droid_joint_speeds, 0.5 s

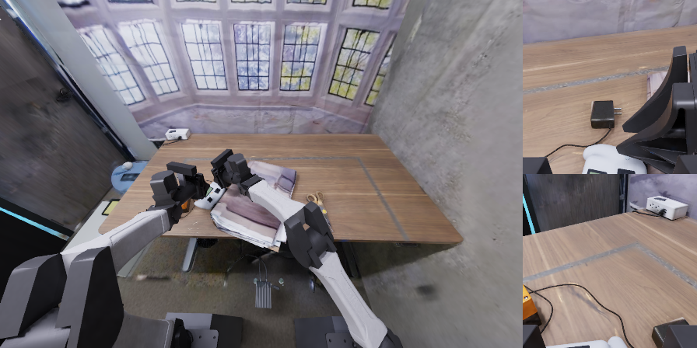R joints 38 151 131 2 -21 -5, 526 233 98, 49 82 -29, 86 -51 -1, 28. L joints 10 94 52 19 22 9, 464 269 125, 91 -23 -35, -24 -97 1, 28. Camera 58 16 640, 68 3 -73, 2 -100 -2

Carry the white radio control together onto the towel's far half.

[0.01, 0.02, -0.14, 0.15, -0.01, -0.02, 0.57, -0.02, 0.10, -0.12, 0.17, -0.03, -0.01, 0.60]
